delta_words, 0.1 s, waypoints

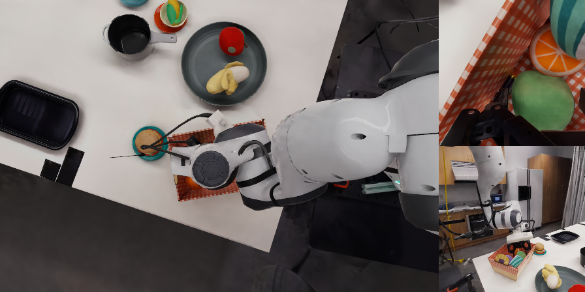R -34 1001 45, -5 99 12, 68 12 -72, 74. Camera 1041, 0 100 7, 100 0 0

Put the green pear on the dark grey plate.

R left 6 down 6 near 2 tipnear 1 tipleft 1 close 1
